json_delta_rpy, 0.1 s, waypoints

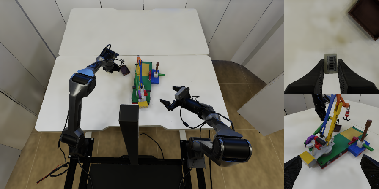R 250 -160 200, 61 70 -37, 75 -66 0, 99. L 490 208 75, 22 15 -96, -25 -95 -20, 20. Camera -198 -17 968, 50 0 -87, 3 -100 2

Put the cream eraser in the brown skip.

{"right": {"position": {"x": -0.1, "y": 0.2, "z": -0.1}, "rotation": {"roll": 0.1, "pitch": 0.1, "yaw": 0.5}, "grip": 1.00}, "left": {"position": {"x": -9.6, "y": -8.5, "z": -11.1}, "rotation": {"roll": -3.8, "pitch": 6.9, "yaw": -17.8}, "grip": 0.10}}
